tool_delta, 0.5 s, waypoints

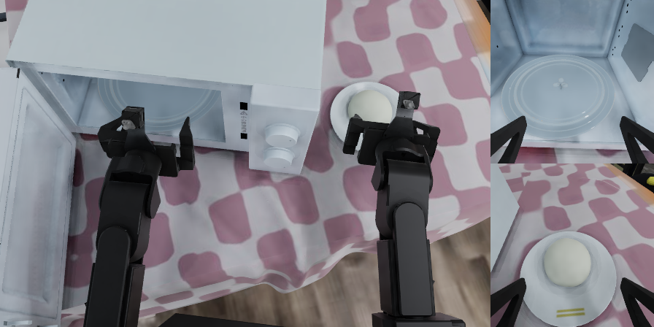R 246 715 376, 10 54 84, 99 1 -12, 99. L -147 677 360, 11 33 94, 99 -3 -11, 99. Camera 795, 0 92 39, 100 0 0

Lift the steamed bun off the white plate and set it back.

R499495513499496499500
